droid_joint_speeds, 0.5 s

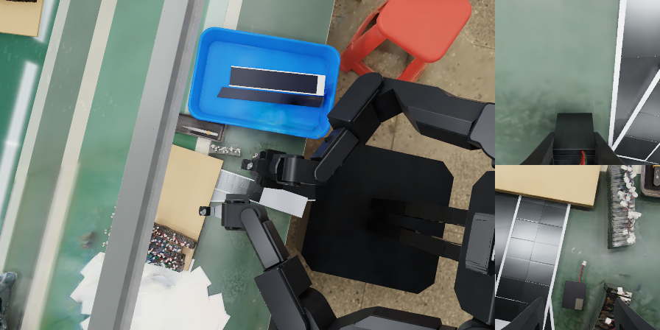R joints -36 16 63 -96 -27 -57 72, 470 -62 98, 54 5 -84, 8 -100 -1, 45. L joints 55 -10 -75 62 72 60 -76, 490 68 30, -10 -2 -100, 18 -98 0, 23. Camera 481 -10 1133, 2 -5 -100, -98 -21 0

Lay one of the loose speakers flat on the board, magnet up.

[0.00, 0.04, 0.18, -0.13, 0.06, -0.23, 0.09, 0.55, 0.00, 0.00, 0.00, 0.00, 0.00, 0.00, 0.00, 0.80]
